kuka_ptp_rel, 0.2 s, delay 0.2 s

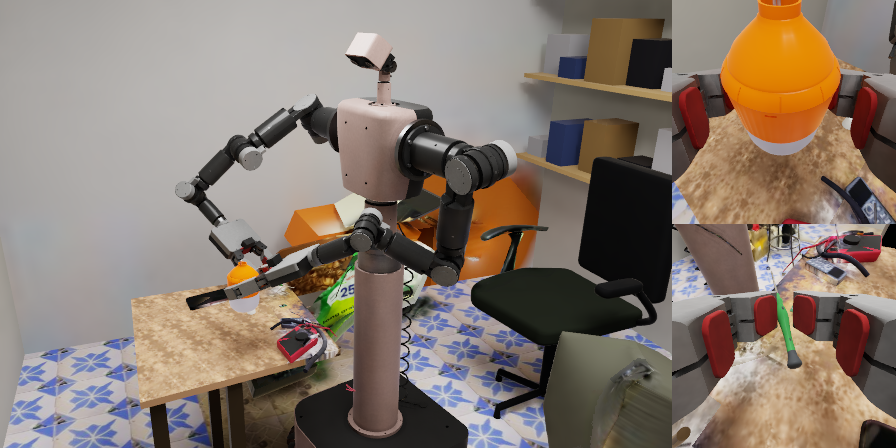R joints -34 82 -99 -9 62 -89 38, 261 -228 65, -29 80 -53, 95 33 -3, 14. L joints -80 -105 142 -114 5 58 14, 458 -42 174, 51 -72 -47, -83 -56 -3, 73. Torso joints 52. Base. Camera 1028 1384 912, -50 -80 -34, -85 53 0

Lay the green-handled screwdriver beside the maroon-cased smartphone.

R: PTP_REL {A1 2.90, A2 -0.03, A3 6.40, A4 -3.21, A5 -6.85, A6 0.67, A7 0.00}
R: GRIP(14.3)
L: PTP_REL {A1 -0.22, A2 -0.03, A3 0.34, A4 -1.04, A5 0.36, A6 1.63, A7 -0.35}
L: GRIP(71.6)
SET_torso({t1 -5.8})
